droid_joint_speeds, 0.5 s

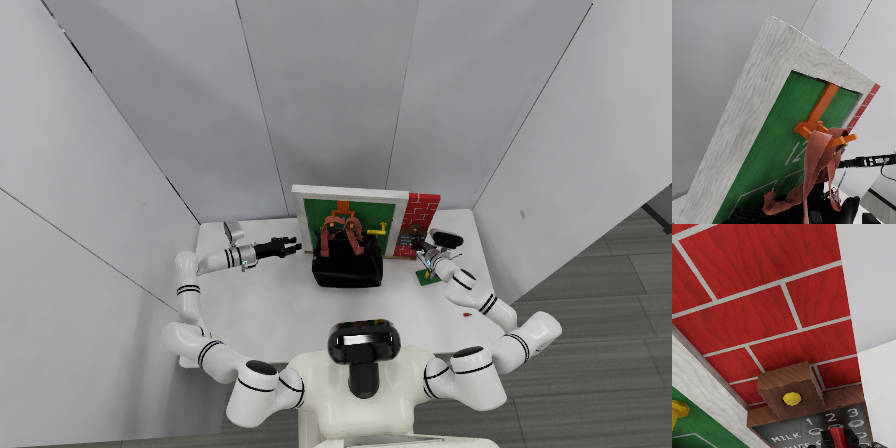R joints 19 77 -118 -110 -155 -54 -107, 471 -251 210, 74 12 -67, -13 -94 -31, 12. L joints -31 -78 96 46 48 82 -117, 438 173 324, 32 -90 -30, -78 -43 45, 36. Camera -85 50 1371, 49 -1 -87, -6 -100 -2

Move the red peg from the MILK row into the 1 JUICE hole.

[0.14, -0.10, 0.00, 0.03, 0.26, -0.10, 0.00, 1.00, 0.00, 0.00, 0.00, 0.00, 0.00, 0.00, 0.00, 0.39]
